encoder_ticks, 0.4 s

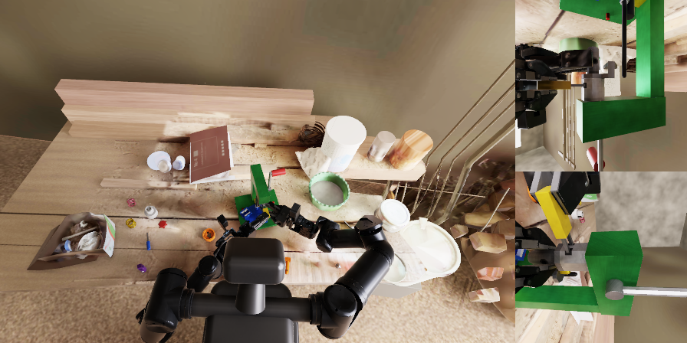R joints 108 -135 -51 -93 -66 -48 -3, 455 -36 156, 48 88 -4, 88 -48 0, 20. L joints 13 21 -30 -123 102 9 9, 384 -40 197, 71 -71 0, -1 0 100, 12. Camera -110 -7 1276, 56 0 -83, 4 -100 2
3272,508,1465,995,1291,1505,2017,20,2191,2292,1708,652,3208,2146,2155,12

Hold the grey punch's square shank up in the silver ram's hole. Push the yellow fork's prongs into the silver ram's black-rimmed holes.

3272,508,1465,995,1291,1505,2017,5,2182,2291,1710,660,3214,2150,2155,0
